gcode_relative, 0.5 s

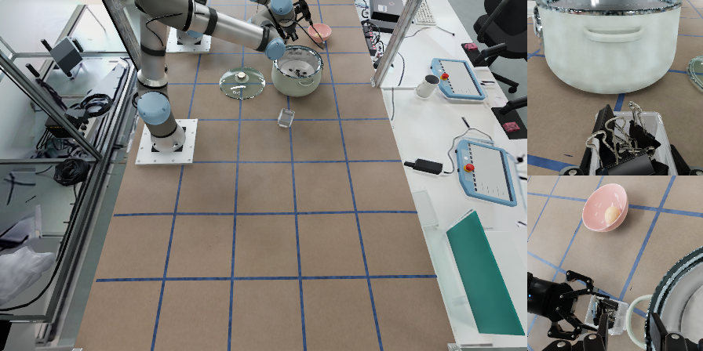R 562 100 218, 22 60 -77, 42 -77 -48, 40. L 520 241 45, 19 -87 -45, -98 -21 0, 64. Camera 429 -1113 1015, 0 48 -88, 100 0 0

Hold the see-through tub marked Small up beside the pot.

T1 G91 G1 X7.8 Y-21.7 Z0.5 A1.9 B-15.6 C12.1 S40.5
T2 G91 G1 X-0.3 Y-0.3 Z-9.3 A0.0 B0.0 C0.0 S24.3
